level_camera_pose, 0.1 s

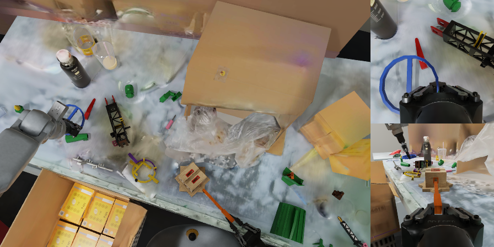R 161 1119 42, -66 25 71, 73 2 68, 16. L -416 1092 383, 11 94 33, 84 9 -53, 6. Camera 1158, 0 94 34, 100 0 0
R540780261434525571573502568016 L396773346511594533584509447006

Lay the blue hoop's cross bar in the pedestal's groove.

R540780261434525571573502568000 L402772343512593535584510446000
